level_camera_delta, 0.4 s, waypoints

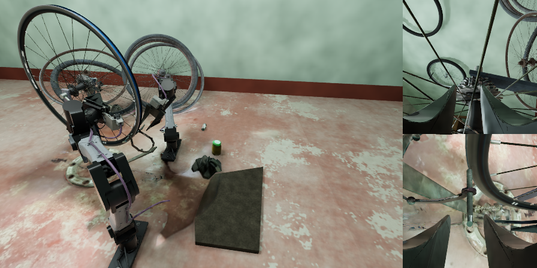R -261 508 866, -54 41 -74, -78 -56 26, 36. L -411 351 819, 28 -16 95, -23 95 23, 26. Camera 817, 0 54 84, 100 0 0

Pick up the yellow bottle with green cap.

R540465511508485502501 L486510458499499500501
